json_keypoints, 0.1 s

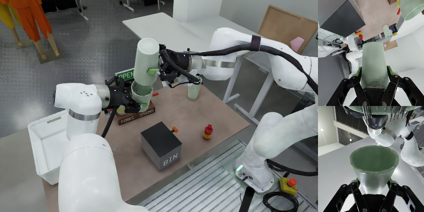R 315 75 620, 10 94 31, -92 21 -34, 77. L 378 58 396, -7 -90 -42, 94 -20 28, 79. Camera -182 337 982, 59 -38 -72, -54 -84 1
{"right": {"points": [302.7, -38.1, 582.8, 359.8, 64.8, 636.9, 270.7, 85.6, 604.0]}, "left": {"points": [385.9, 166.8, 447.0, 424.3, 48.4, 410.1, 331.5, 68.1, 382.5]}}

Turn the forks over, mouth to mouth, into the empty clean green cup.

{"right": {"points": [308.5, -39.6, 570.7, 346.6, 67.6, 618.3, 294.2, 79.4, 599.5]}, "left": {"points": [388.6, 161.2, 451.5, 408.8, 46.5, 410.3, 353.9, 58.0, 393.0]}}
